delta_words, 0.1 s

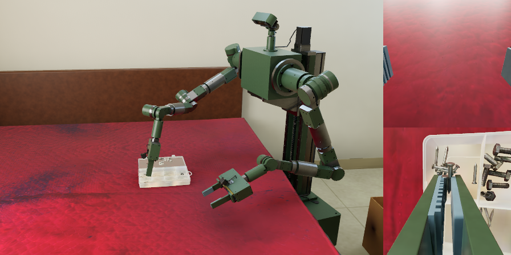R -198 815 1615, -20 95 -25, -17 22 96, 5. L 72 783 1330, -87 38 -31, -33 -1 94, 86. Camera 874, 0 34 94, 100 0 0

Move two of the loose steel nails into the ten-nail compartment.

R right 0 close 5 L up 3 near 2 tipaway 0
